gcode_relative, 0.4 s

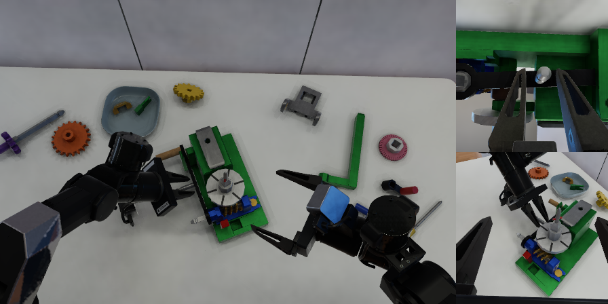R 246 -60 260, 42 88 -23, 90 -43 0, 96. L 331 100 56, 25 -66 -71, 92 39 -4, 30. Camera 71 4 894, 38 1 -93, 3 -100 0

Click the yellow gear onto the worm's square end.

T1 G91 G1 X0.0 Y0.0 Z0.0 A0.0 B0.0 C0.0 S97.2
T2 G91 G1 X-1.0 Y4.5 Z5.4 A-0.2 B-0.1 C0.1 S32.7
